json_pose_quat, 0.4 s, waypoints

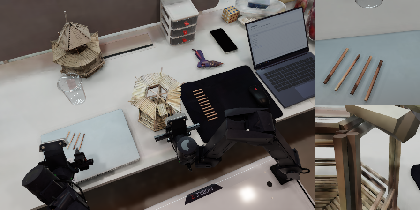R 332 -8 62, 99 -10 -7, -10 -99 6, 8. L 292 369 139, 85 -12 -52, -12 -99 2, 62. Camera -69 208 872, 49 -20 -85, -37 -93 0
{"right": {"position": [0.332, -0.008, 0.062], "rotation": [0.053, 0.730, -0.016, 0.682], "gripper": 0.008}, "left": {"position": [0.292, 0.369, 0.139], "rotation": [0.039, 0.869, -0.049, 0.490], "gripper": 0.062}}

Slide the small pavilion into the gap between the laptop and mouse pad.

{"right": {"position": [0.307, -0.008, 0.065], "rotation": [0.055, 0.731, -0.018, 0.680], "gripper": 0.000}, "left": {"rotation": [0.039, 0.870, -0.050, 0.489]}}
